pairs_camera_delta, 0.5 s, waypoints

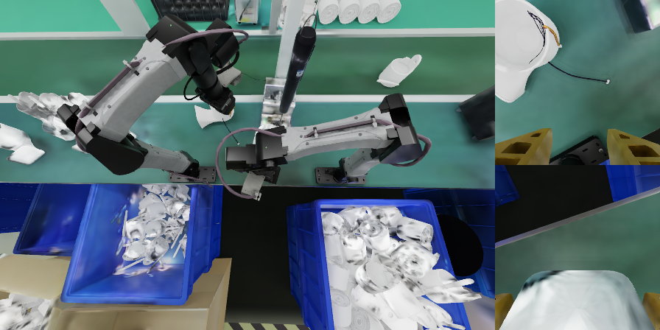R 33 29 596, -6 27 96, -95 -32 3, 88. L -84 -194 534, 12 11 99, 81 56 -16, 37. Camera 692, -3 -28 -96

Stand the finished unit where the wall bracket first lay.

R: position x=+145 y=-52 z=+7 rotation rx=-3.5 ry=+8.9 rz=+32.6 grip=-18 | L: position x=-162 y=-7 z=+16 rotation rx=+1.0 ry=-9.8 rz=-33.9 grip=+6
